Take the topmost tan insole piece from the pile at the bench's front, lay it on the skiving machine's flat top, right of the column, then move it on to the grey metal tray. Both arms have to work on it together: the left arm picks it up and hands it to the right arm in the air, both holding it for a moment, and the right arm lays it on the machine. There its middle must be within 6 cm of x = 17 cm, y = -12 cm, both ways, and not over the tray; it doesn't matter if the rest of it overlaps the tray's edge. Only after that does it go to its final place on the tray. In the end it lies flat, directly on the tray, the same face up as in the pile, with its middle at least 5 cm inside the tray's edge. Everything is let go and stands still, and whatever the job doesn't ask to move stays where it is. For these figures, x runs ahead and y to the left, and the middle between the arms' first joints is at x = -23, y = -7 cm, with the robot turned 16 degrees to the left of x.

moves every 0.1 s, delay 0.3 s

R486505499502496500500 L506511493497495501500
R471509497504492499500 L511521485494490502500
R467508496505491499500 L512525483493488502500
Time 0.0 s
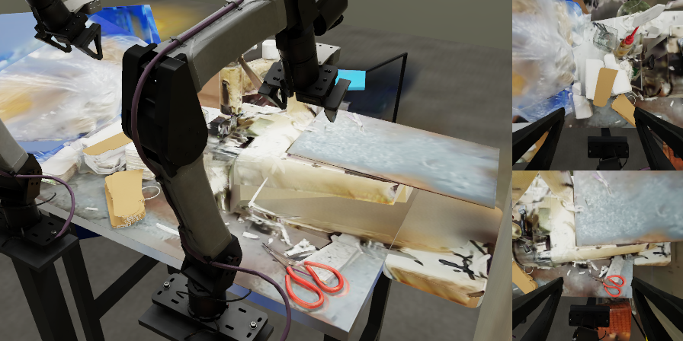C534 R523601446521590539588501452090 L405597515524588542587500450090

R462503497507490498500 L510525481493483502500
R462503500509489498500 L509525482494480502500
R465506501507490499500 L509522483495481501500
R464506500507490500495 L508524483494480501500
R463506500508490500495 L509525483494478502500
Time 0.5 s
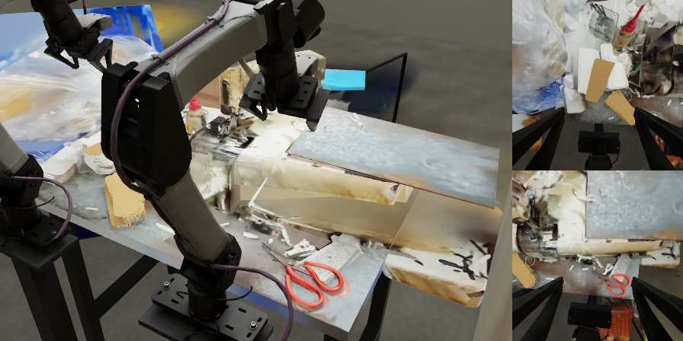C534 R513605444518588543592501460090 L410606509518592535590499456090

R466506500507492500500 L508523483494481502500
R465506499508492500500 L509525482493480502500
R465506499508493500500 L509529482492478503500
R470507499507494500500 L508528483493481503500
R469507498507494500500 L508529483492480504495
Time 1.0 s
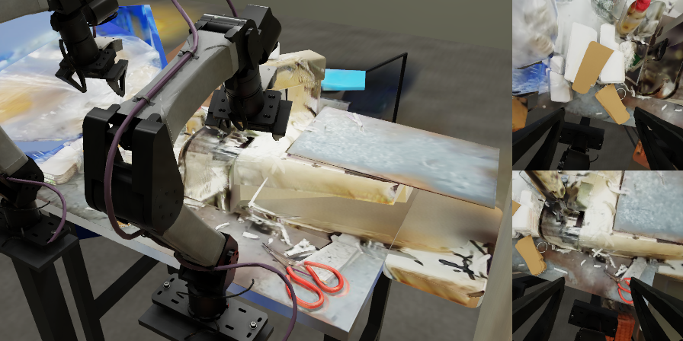C534 R497610443511585551597502477085 L416616501510595529596498473090

R469507499507495499500 L508529483492479504495
R471506500507496499500 L508527484493481504500
R472506500507497500495 L506529484492481504500
R472506500508498500495 L505530485492480504500
R476506501507498500500 L503527486492482504500
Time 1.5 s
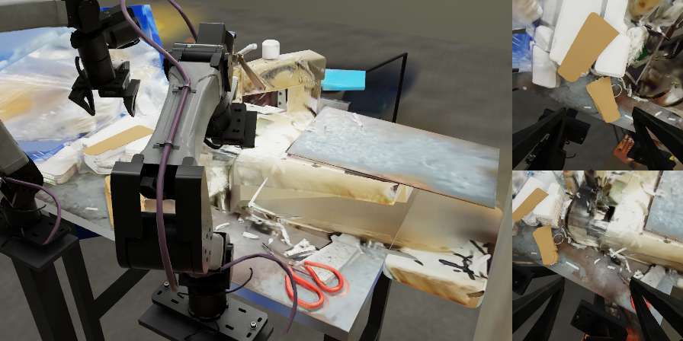C534 R481614442502581558600502495085 L421626494502598520600499493085

R475505501508499500500 L503533487494488503500
R478503502509500500500 L502537489497492502500
R476503502509499500500 L502540489498495502500
R486500504508502501500 L502530493498497501500
R490498505507504502500 L503525498
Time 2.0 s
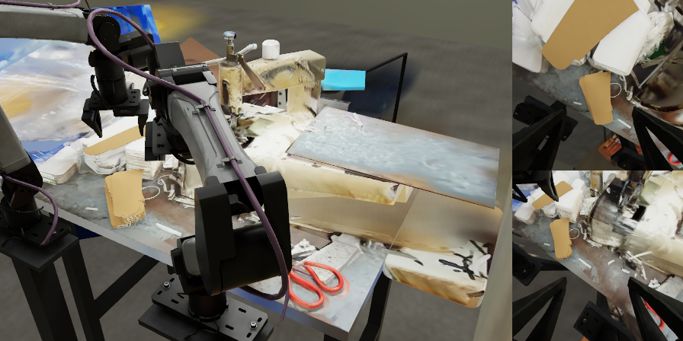C534 R467619440494578562600500509081 L424638490497599513599502510085

R490498505507503502500 L501522500
R488499503506501501500 L498523499
R489500503505501501500 L496521498
R493500504504502501500 L496517498
R495500504504502500500 L496514497
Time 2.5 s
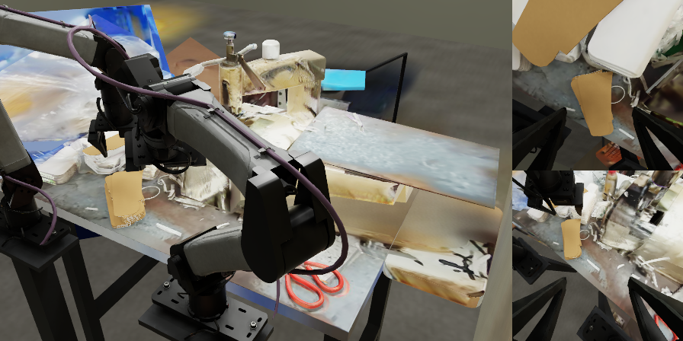C534 R459621439490575566599500515081 L426649489497599513599502512085

R495499504504502500500 L495513497
R494499503504501500500 L495513496498499503500
R494499503503501501500 L494514496498499503500
R496499503503502501500 L493513496498499503500
R498499503503502501500 L493510496498499503500
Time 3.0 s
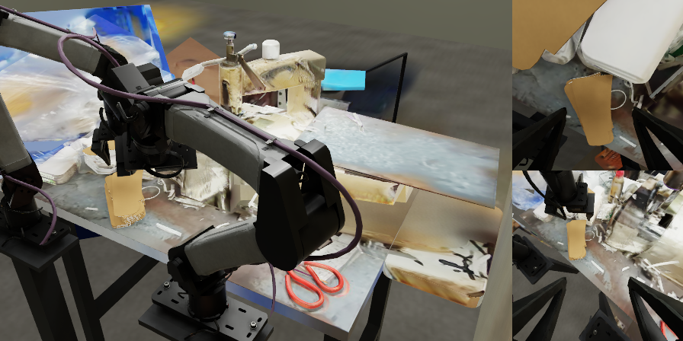C534 R455622439489573567598499518081 L427654489498599514599500512085

R499499503503502500500 L493507496498499503500
R501498503502502500500 L493505496497499503500
R501497503502502500500 L492505495497499504500
R501497503502502500500 L491505494497499504500
R501497503502502500500 L491504494497499504500
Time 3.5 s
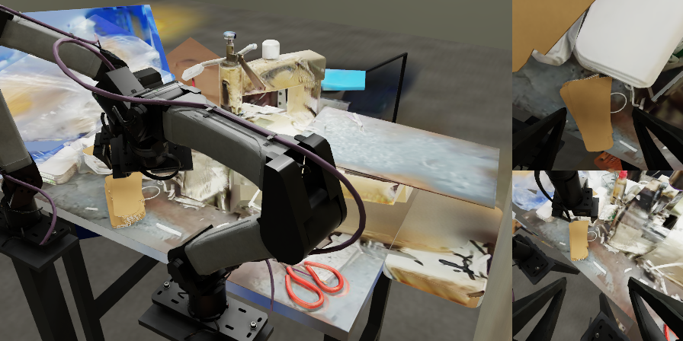C534 R453623439488572568598499519081 L427656490499599514599499512085

R501497503502502500500 L491504494497499504500
R501497503502502501500 L491504494497499504500
R501497503502502501500 L491504494497499504500
R501497502 L491504494497499504500
R502497502 L491504494497499504500
R502497502 L491504495497499504500
R502497502 L492503495497499504500
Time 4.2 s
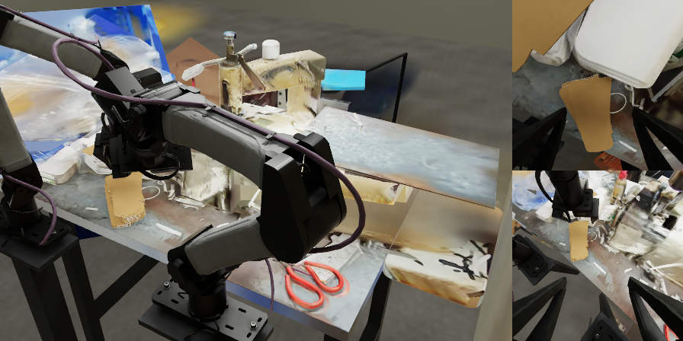C534 R453623439488572568598499519081 L427656490499599514599500512085

R501497502 L494502497498499502500
R501497502 L496501498
R501497502 L496500498
R501497502 L497500498
R501498501 L497500498
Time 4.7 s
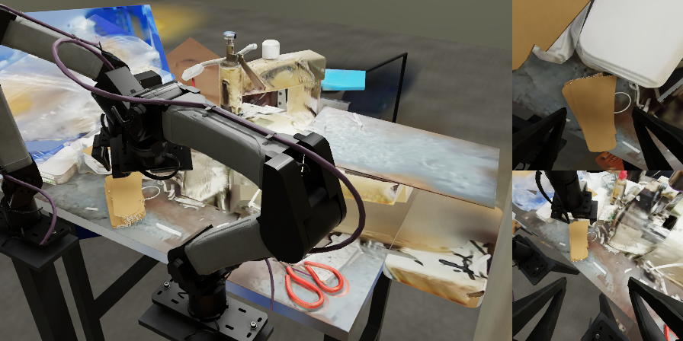C534 R453623439488572568598499519081 L426657489496599512599502512085

R501498501 L497500498
R501498501 L498500498
R501498501 L498499499
R501498501 L498499499
R501498501 L498499499
R501498501 L498499499
L498499499
L498504499
L499508500
L500511500501499499500
L503511502
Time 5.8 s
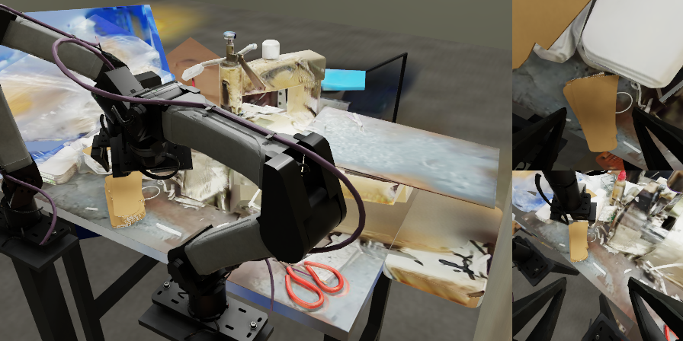C534 R453623439488572569598499518081 L425658488496599512599503513085

L504511503502499498500
L506510505502499497500
L506510505502499497500
L505508504502499498500
L505505504
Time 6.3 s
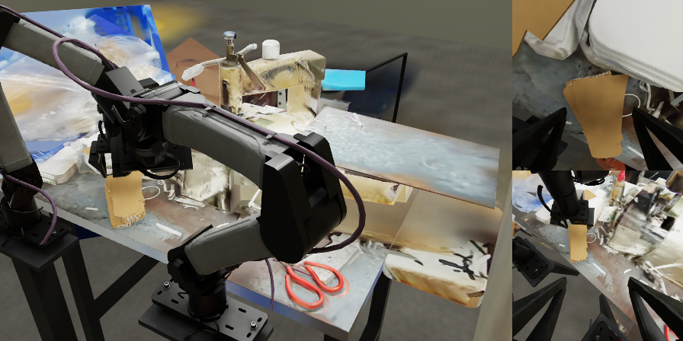C534 R453623440488571569598499518081 L424661487495599511599504514085

L505503504
L505502503
L504501503
L503501503
L503501503
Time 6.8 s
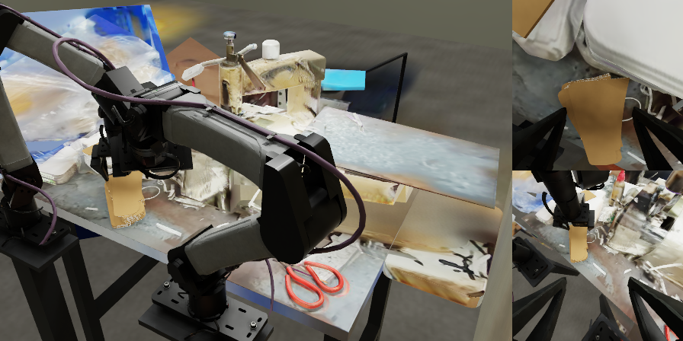C534 R453622440488571569598499518081 L424664488496599512599502514085

L503501502
L503501502
L503501502
L503501503
L503501502
L503501502
L502501502
L502501502
L502501502
L502501502
L502501502
L502501501
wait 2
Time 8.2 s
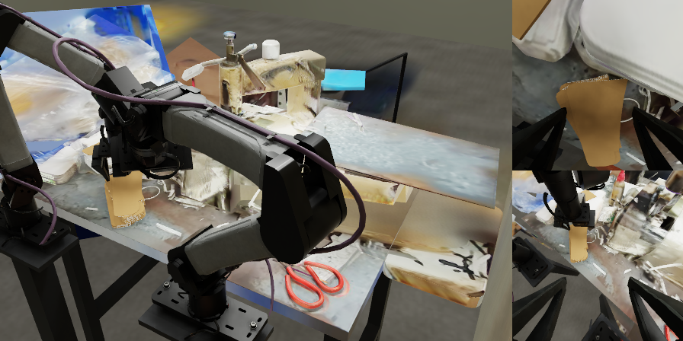C534 R453622440488571569598499518081 L425664488496599512599502515085

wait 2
L499502500
L498504500499500502500
L497506499498500503500
L497507498498500503500
L500500500500500500500
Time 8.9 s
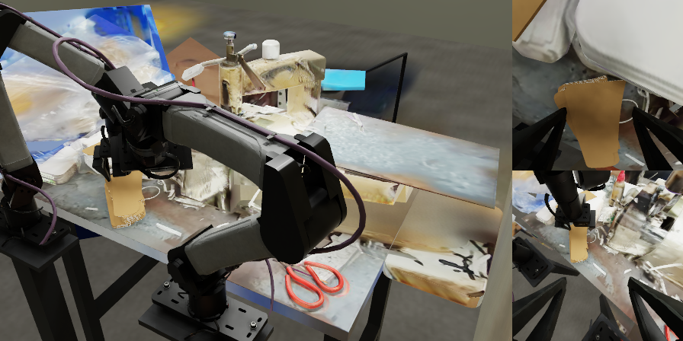C534 R453622440488571569598499518081 L425664488497599512599501515085

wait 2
L500498500
L500497500
L500496500
L500495499
L501494499
L501494500
L500495500
L499497500499500501500
L499497499499500501495
L499497499499500501495
L500497499499500500492
L501497500500500500492
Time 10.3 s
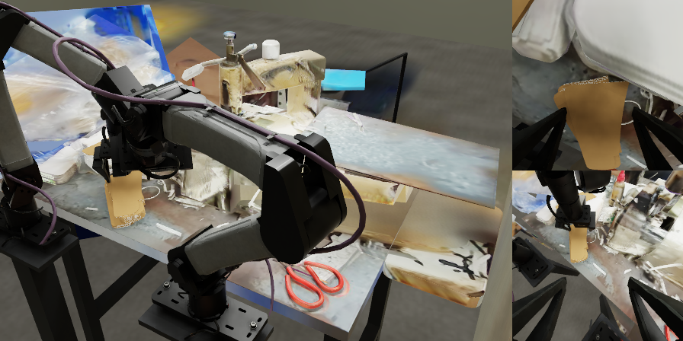C534 R453622440488571569598499518081 L425665488495599511599503515084

L502497500500500500492
L503497500500500499492
L503497501500500499492
L503497501500500499492
L503497501500500499495
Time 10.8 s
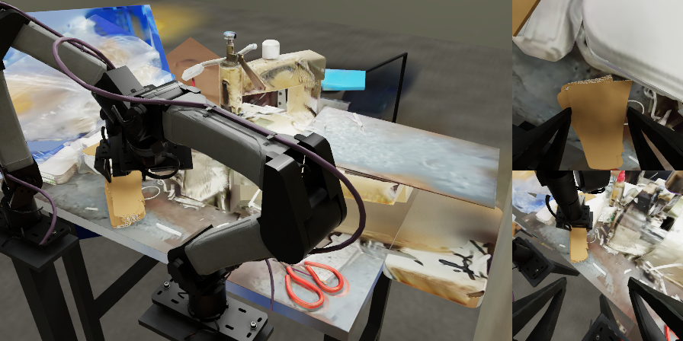C534 R453622440488571569598499518081 L424665488494599511599505515071

L503497501500500499495
L504485500500500499506
L504473499
L509456492500502499500
L513443484500503499500
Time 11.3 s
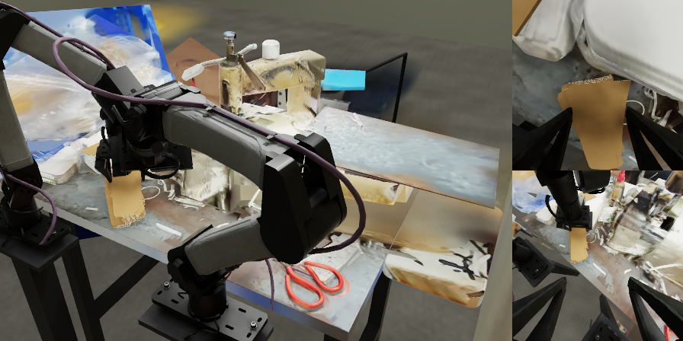C534 R453622440488571569598499518081 L424665488494599511599505515069

L523442477499505500500
L527447474498504502500
L530453472497503503500
L530458472497502505500
L531460473497501505500
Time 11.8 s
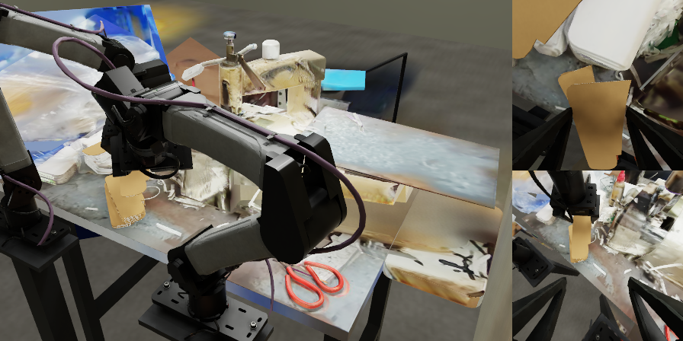C534 R453622440488571569598499518081 L433647486499599514599500511069

L531459474497501505500
L516473481498500505500
L500486488498499506500
L487498492498499507500
L489499495498499505500
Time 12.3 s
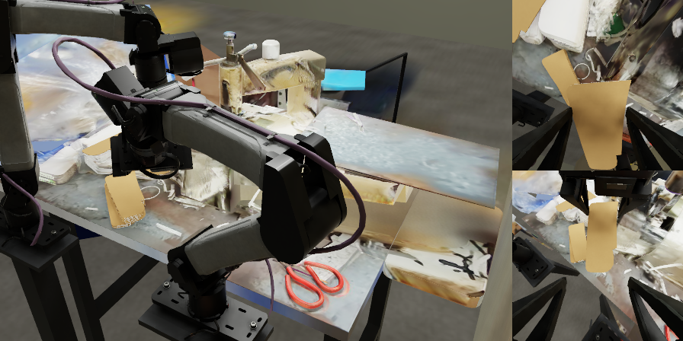C534 R453622440488571569598499518081 L452630477501599514600498505069

L494499497499500503500
L496499497
L496499497
L497499497
L497499497
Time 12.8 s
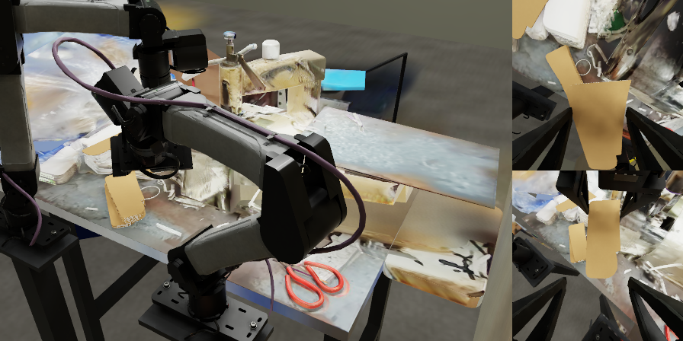C534 R453622440488571569598499518081 L451628475498599512600502506069

L497499497
L497499497
L497499497
L497499498
L499498498
L500498499
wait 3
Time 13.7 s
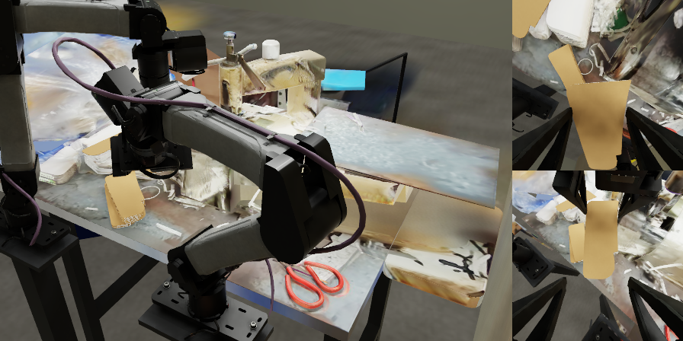C534 R453622440488571569598499518081 L450628475496599512600504506069

hold
hold
hold
hold
R500504507500500499495
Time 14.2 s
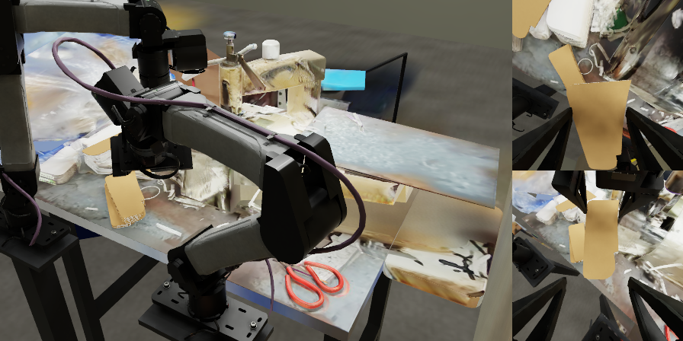C534 R453622440488571569598499518081 L450628475496599512600504506069

R499507512500500499495
R498509515500500498493
R495513513499498498495
R494516509498496498493
R495516507498496498495
R495515506498496498500
R495516505497496499500
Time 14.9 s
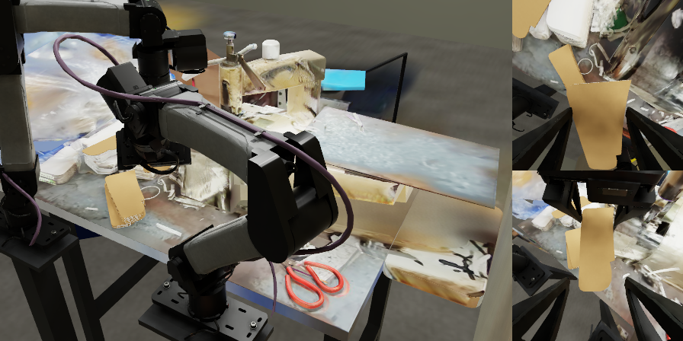C534 R454622444491569571599499514071 L450628475496599512600504506069

R495517505497497499500
R496516504497497499500
R496514501497497499495
R497512500497497499495
R497511498497497499492
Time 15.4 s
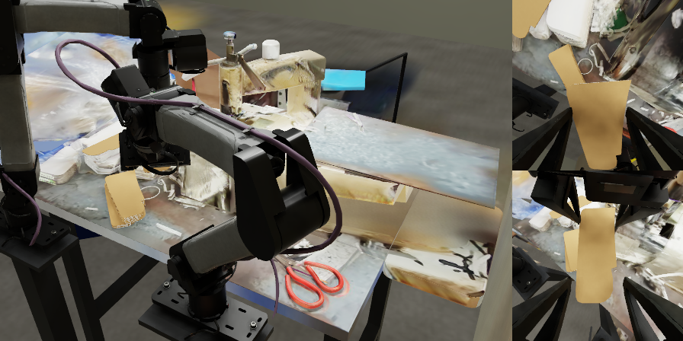C534 R453624447491569571599498514068 L450628475496599512600504506069

R498512498497497498492
R498512497497497498492
R498512497497497498492
R498512497497498498492
R498512497497498498492
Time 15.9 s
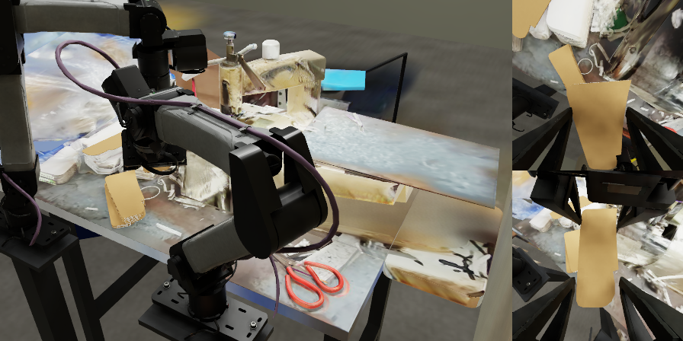C534 R453625448490569572599498515056 L450628475496599512600504506069

R499512497497498499492
R499512498497498499492
R499512498497498499492
R498512497497498498492
R498512497497498498492
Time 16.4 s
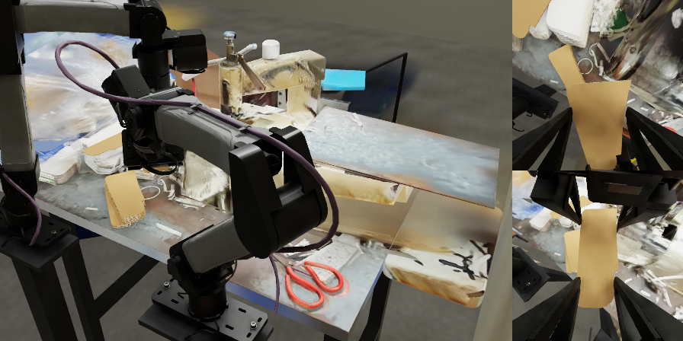C534 R453625448490569571599498515042 L450628474496599512600504506069

R499512497497498498492
R500511497497498498492
R500511497497498498492
R499511497497498498492
R499512497497498498492
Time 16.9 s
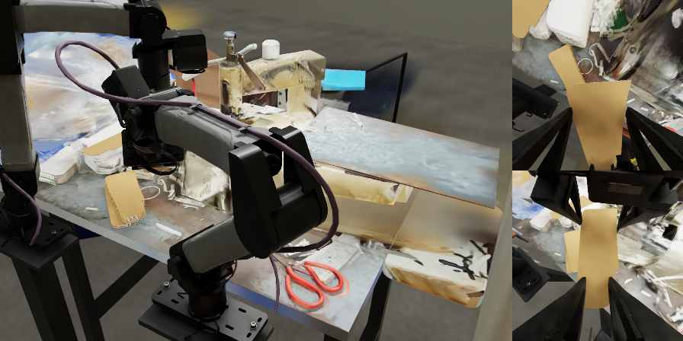C534 R453625448490569572599498515027 L450628474496599512600504506069

R499512497497498498492
R500511497497498498492
R500511497497498498494
R499511497497498498495
R499512497497498498495
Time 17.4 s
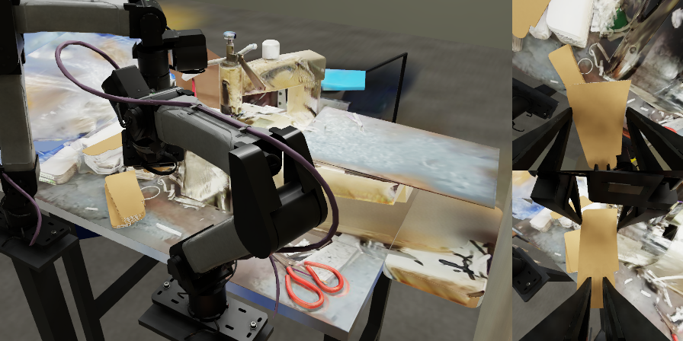C534 R453625448490569572599498515013 L450628474496599512600504506069

R499512497497498498495
R500511497497498498500
R500511497497498498500
R500511497497498498500
R499512497497498498500
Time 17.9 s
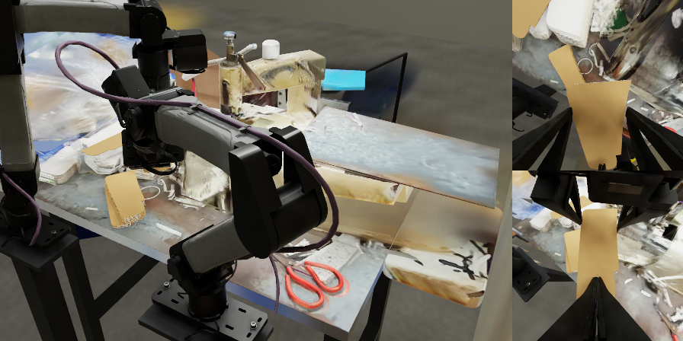C534 R453625448490569572599498515000 L450628474496599512600504506069

R499512497497498498506
R499510498497498499500
R499508498
R498508498
R498508498
R498508498
R498508498
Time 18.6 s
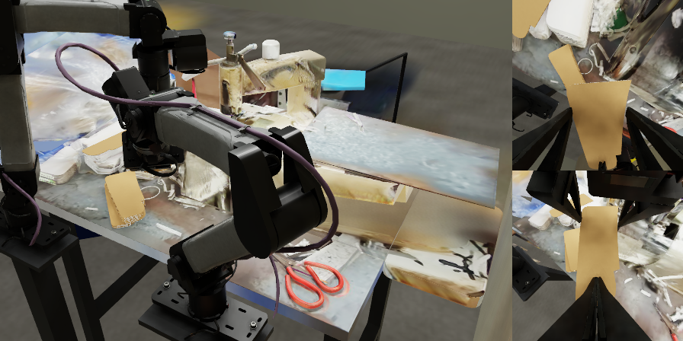C534 R453626448490570571599498516000 L450628474496599512600504506069

R498508498
R499507498
R499507498
R499507497
R500507497
R500507497
R500507498
R500507497
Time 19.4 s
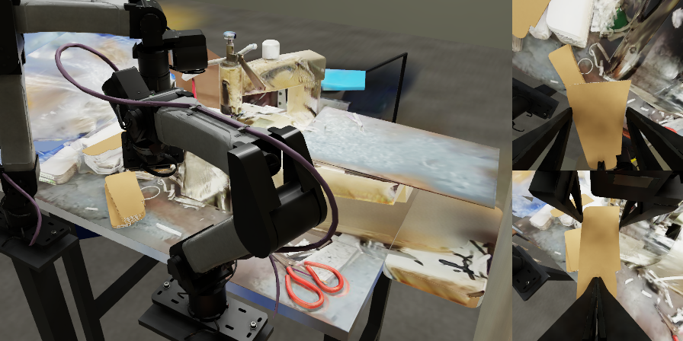C534 R452626448490570571599498516000 L450628475496599512600504506069

R500507497
R500507497
R501506497
R501506497
R501506497
R501506497
R501506497
R501506497
R501506497
R501505498
R501505498
R501504498
R501504498
R502503498
R501503498
R501503498499500499540
R501503498499500499540
R502502498499500499540
R502500499500501499531
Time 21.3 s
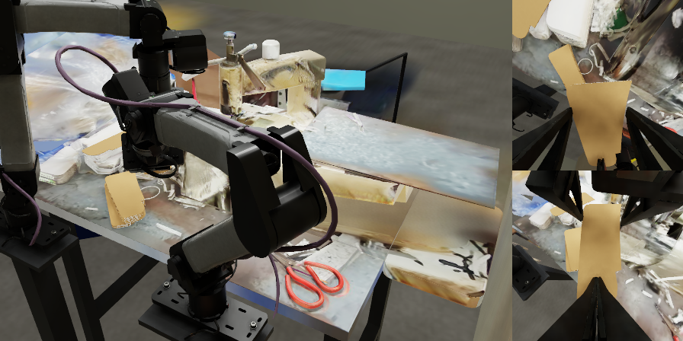C534 R452627448489570570599498517008 L450628474496599512600504506069

R502500500500501499522
R501498501501501500507 L499500500500500500506
R501496501
R501495501 L499500501500500500506
R501495502 L499500501500500500506
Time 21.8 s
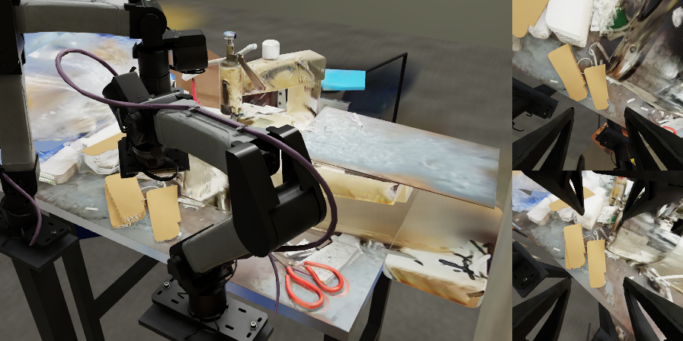C534 R452629447490572569598497518068 L450628474496599512600504506064

R501495502
R501496502 L499500501500500500506
R500495502
R500495502
R500495502
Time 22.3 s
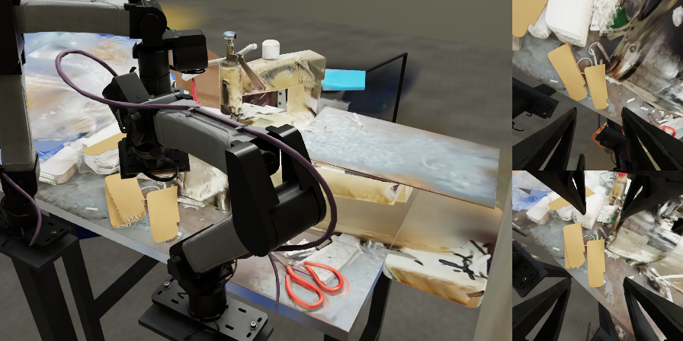C534 R452629447490572568598497518069 L450628474496599511600503506057

R501494502
R501494502
R500498502
R499501502503500500500
R499500503503501500500
R498496504504501500500
R497491506505501501500
R498490506505501501500
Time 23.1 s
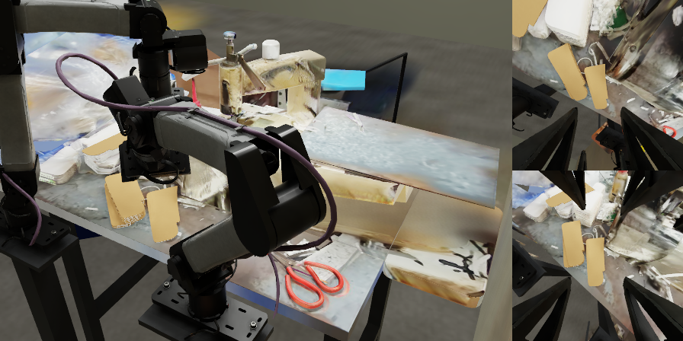C534 R453631447491573567598496518069 L450628474496599511600503505055

R500490506505502501500
R500491506505502501500
R500491506505502501500
R500491506505502501500
R500491505505502501500
R501491505504502501500
R501493505504502501500
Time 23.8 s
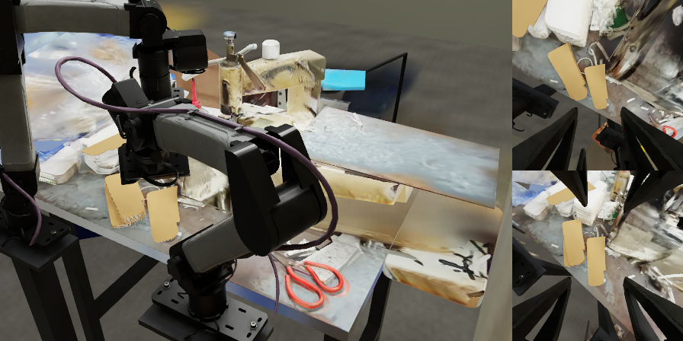C534 R452632446490573567598496519069 L450628474496599511600503505055

R501494504503502500500
R500494504503502500500
R501494504503502500500
R501493504503502501500
R501493504503501501500
R501493504503501501500
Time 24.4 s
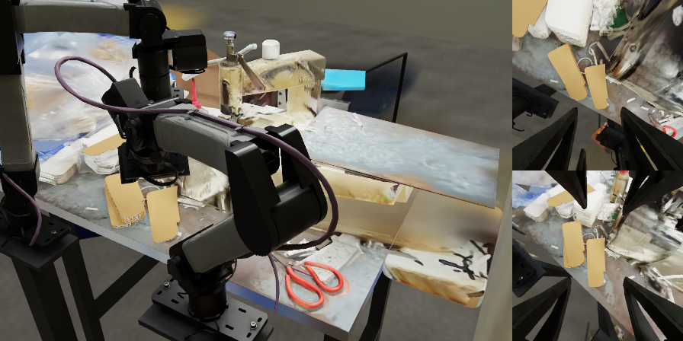C534 R452631447490572568598496518069 L450628474496599511600503505055

R500494503503501501500
R499494503
R500494503
R501494504502502501500
R501494504502502501500
R500494503
R500493503503501501500
R500493503503501501500
R500494503503502501500
R514490500501505501500 L500500500500500500519
R529485496499509501500 L500500500500500500519
R540481491497512501500 L500500500500500500510
R531481491497509502500
R529481489496507502500
R532483487494507502500
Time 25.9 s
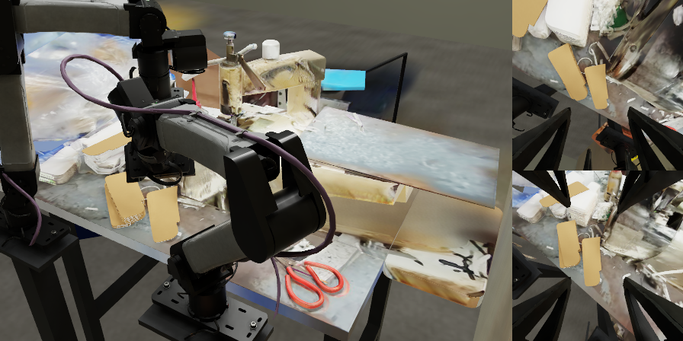C534 R457630447495573568599496512069 L450628474496599511600504505073

R538482485494509502500
R527483487495505502500
R524484485495503501505 L501509491499498499500
R526484485494503502505 L501518482498497499500
R533482485494506502500 L502524475497496498500
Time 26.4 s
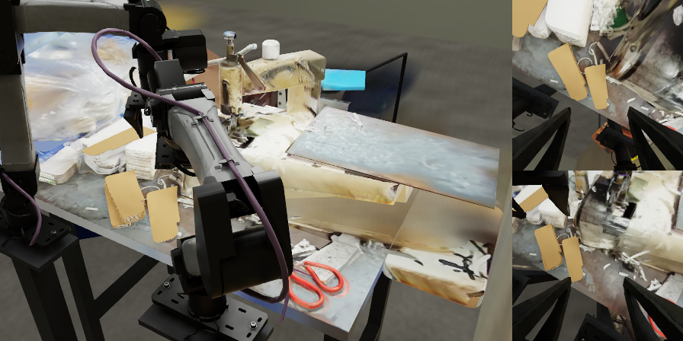C534 R473625443505576565600499493069 L450628474496599511600504505074

R524484488496503502500 L507518478497496497500
R519485488495500502500 L509518478497494495500
R521485488495500502500 L510519477497493495500
R530481487495504502500 L508525472496493496500
R520484491497501502500 L508519477496494496500
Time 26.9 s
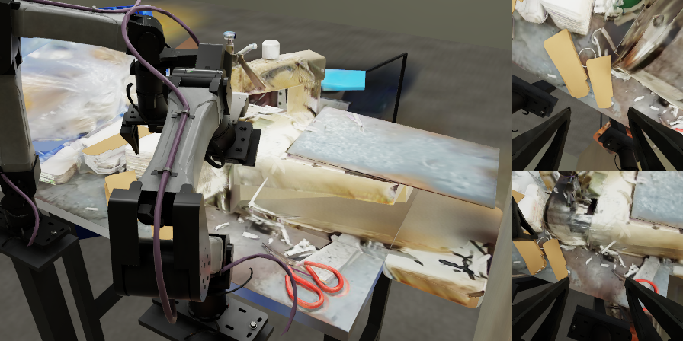C534 R488620438514581558598499478073 L448635468494599509600505506074

R518484492497499502500 L509519478496493495500
R520484491496499502500 L509521476496493495500
R530480489496504502500 L508525472495493495500
R522483493497501502500 L508520477495494496500
R506489497499497501500 L509524480496494496500
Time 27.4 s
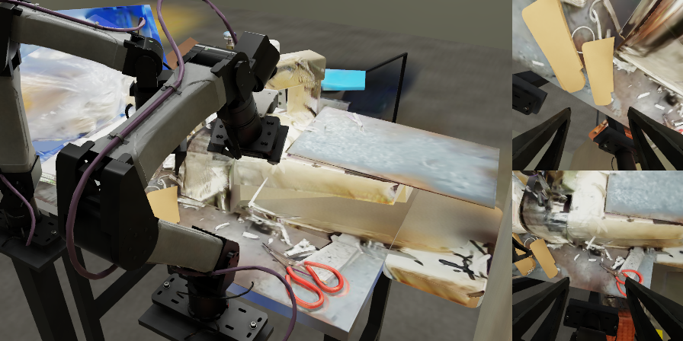C534 R501616434518585549594499467073 L449644460496600506599504511074

R495492500501495501500 L510528481496494496500
R492492500503496501500 L507534480496495497500
R493492501503497500500 L508526485497496498500
R494491501503497500500 L508525490498496498500
R494491501503498500500 L508523494498497499500
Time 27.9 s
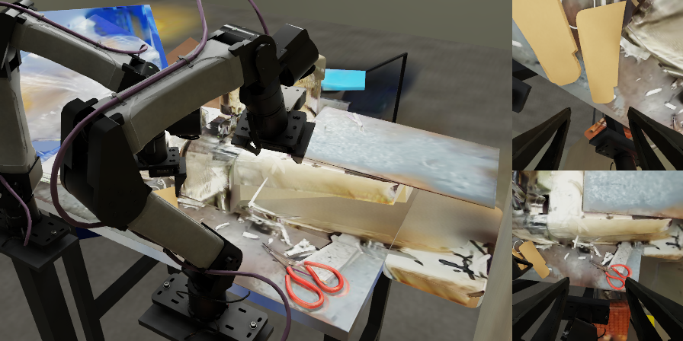C534 R509614431519588543592498462073 L449653452499600502599501515074

R495492501503498500500 L505524495
R495492501503498500500 L504523495
R495492501503499500500 L504519495
R495492501503499500500 L503517496
R495492501503499501500 L502516496
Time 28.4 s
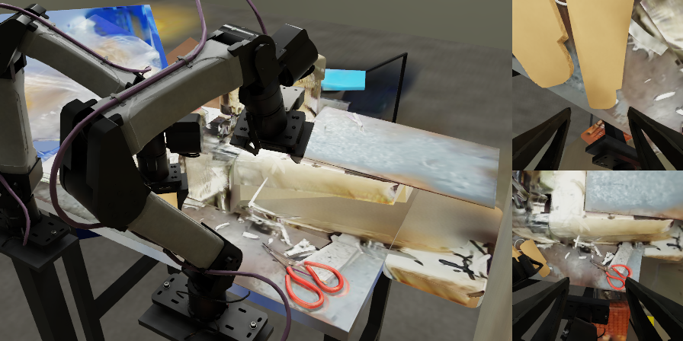C534 R509614431519588543593498463073 L450661450500600501599499517074

R496492501 L501516495
R496492501 L500516495
R495492502 L501514495
R496492502 L500512496
R496492502 L500509496
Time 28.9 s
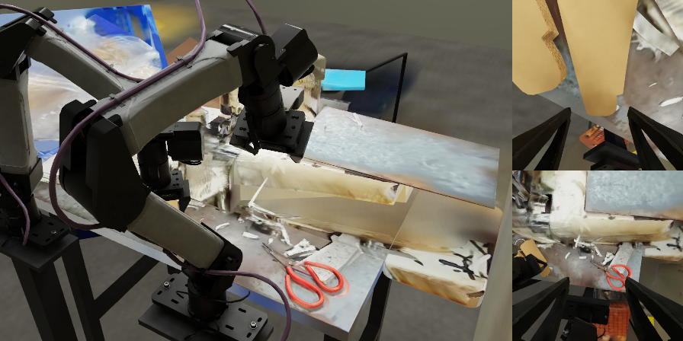C534 R509614431518588543593499463073 L451665450501600501599498517074

R496492501 L499508495
R496492502 L499507495
R496492501 L498507495
R496492502 L498508495
R496492502 L498507496
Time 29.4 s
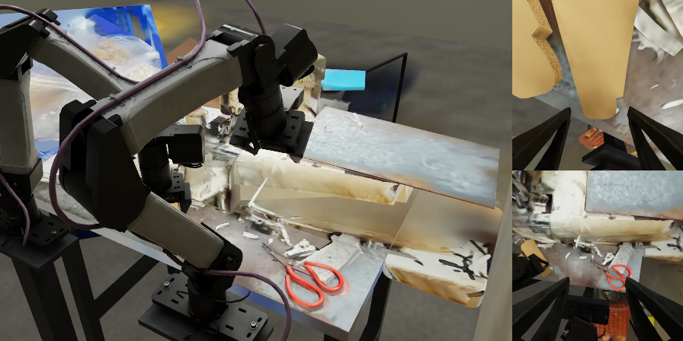C534 R509614431518588543593499463073 L451666450502600501598498517074

R496492502 L498507496
R496492501 L498507495
R496492501 L498507495
R496493501 L498508496
R497494501 L498507495
R497494501 L498507495
R497494501 L498507495
R497494501 L498508495499499503500
R498494501 L498508495
R498494501 L498506496
R498494501 L499504497
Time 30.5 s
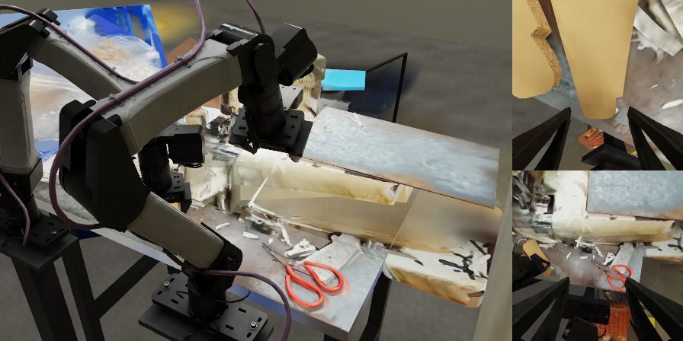C534 R508613431518588544593499464073 L451667450502600501598498517074

R498495501 L499504498
R498495500 L499503498
R498496500 L500503498
R498496500 L499504498
R498496501 L499504498
R498496501 L499503498
R499496501 L499503498
R499496500 L498506498
R499496500 L497508498499500503500
R499496501 L496510498499499504500
R498496501 L496511498499499505500
R498496501 L496511498499499505500
